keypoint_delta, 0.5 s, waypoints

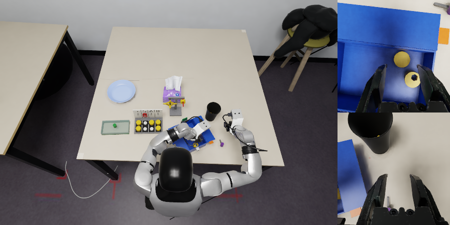R 339 938 455, -3 74 67, 100 -3 9, 34. L 182 1010 404, 41 88 25, 52 0 -86, 43. Camera 1077, 1 87 48, 100 -1 0

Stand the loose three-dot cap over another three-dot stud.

R526503460473497491484502502 L501500498502500497499500505
